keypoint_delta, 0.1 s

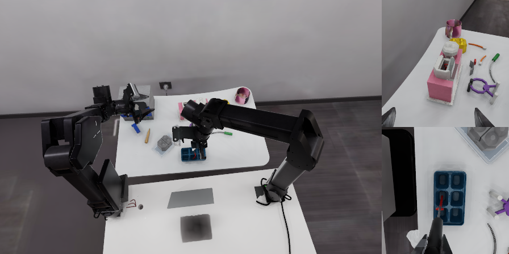R 3 751 313, -26 97 -3, -10 1 100, 11. L -188 726 488, 85 35 39, 42 0 -91, 67. Camera 931, -1 89 46, 100 2 0

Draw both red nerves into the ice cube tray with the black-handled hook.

R512507502483496512485495489 L500500500502500496498500504
